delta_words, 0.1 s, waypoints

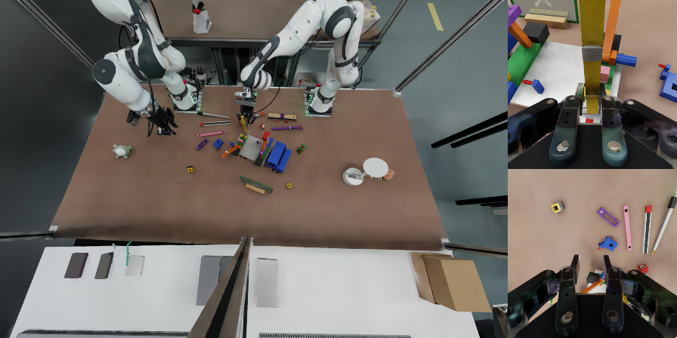R -389 689 435, 9 99 8, 7 -9 99, 33. L -56 908 583, -15 60 -78, -98 1 20, 16. Camera 1053, 0 95 31, 100 0 0

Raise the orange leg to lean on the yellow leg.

R right 0 tipaway 0 L left 4 down 2 near 8 tipaway 0 close 16
